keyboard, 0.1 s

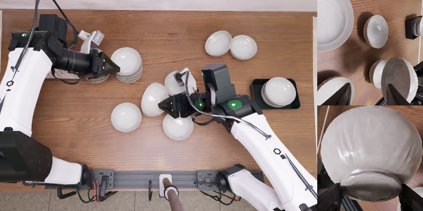R 32 597 180, -78 61 15, 60 66 45, 57. L -139 563 280, 74 66 12, 68 -72 -16, 37. Camera 785, 1 96 28, 100 -1 0

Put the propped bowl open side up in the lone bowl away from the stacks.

R> d1 f7 w2 i1 q2 j2 x40 L> d3 r1 s5 k1 l1
